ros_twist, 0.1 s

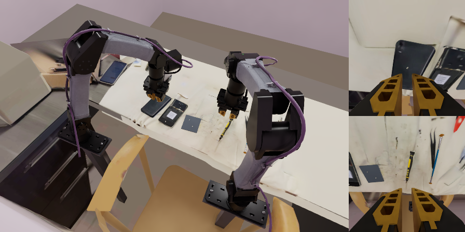R 255 -186 115, -1 0 -100, 1 -100 0, 14. L 273 119 38, -4 3 -100, 3 -100 -4, 14. Camera -275 -204 798, 53 23 -82, 40 -92 0

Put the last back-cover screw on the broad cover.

right_twist: {linear: {x: 0.000, y: 0.000, z: 0.000}, angular: {x: 0.00, y: 0.00, z: 0.00}}
right_gripper: {position: 0.013}
left_twist: {linear: {x: -0.005, y: -0.003, z: -0.037}, angular: {x: 0.04, y: 0.01, z: -0.02}}
left_gripper: {position: 0.013}
